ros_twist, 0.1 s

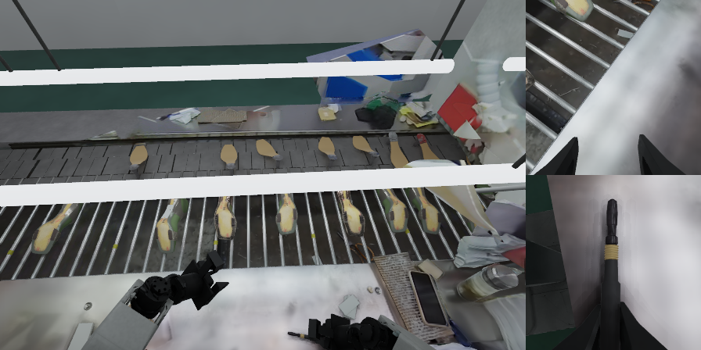R 259 -107 14, 8 49 -87, 98 -18 -2, 14. L 390 176 156, 40 -57 -71, -82 -57 0, 47. Base. Camera 157 62 900, 63 -1 -78, -1 -100 0

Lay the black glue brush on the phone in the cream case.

right_twist: {linear: {x: 0.003, y: -0.006, z: 0.004}, angular: {x: -0.02, y: -0.02, z: -0.02}}
right_gripper: {position: 0.002}
left_twist: {linear: {x: -0.019, y: -0.027, z: -0.010}, angular: {x: -0.02, y: 0.03, z: -0.04}}
left_gripper: {position: 0.046}
cmd_vel: {linear: {x: 0.000, y: 0.000}, angular: {z: 0.00}}
